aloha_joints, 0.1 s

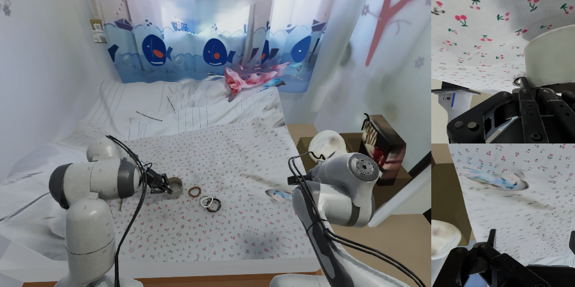R joints -4 -62 -7 -161 -2 128 -8, 354 -356 383, 47 1 -88, 1 100 2, 87. L joints -5 30 16 -114 -51 99 150, 496 214 90, -28 -75 -60, 94 -35 0, 6. Camera -115 -17 1072, 70 -1 -71, 0 -100 1
[-0.084, 0.532, 0.277, -1.986, -0.891, 1.723, 2.623, 0.07, -0.067, -1.074, -0.118, -2.804, -0.044, 2.228, -0.135, 0.99]

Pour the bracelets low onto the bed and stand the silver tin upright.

[-0.065, 0.537, 0.287, -1.988, -0.894, 1.754, 2.678, 0.00, -0.067, -1.074, -0.118, -2.804, -0.044, 2.228, -0.135, 0.99]
